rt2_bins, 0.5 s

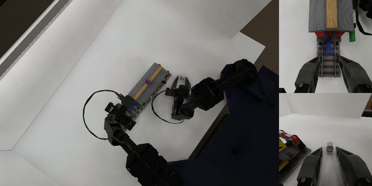R 212 -156 17, 40 -88 -26, -91 -42 -2, 36. L 329 149 87, -2 -50 -87, -100 4 -1, 42. Camera 177 251 1280, 13 -17 -98, -80 -60 0

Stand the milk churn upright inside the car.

0 128 128 128 129 128 128 255 128 128 128 128 128 128 100
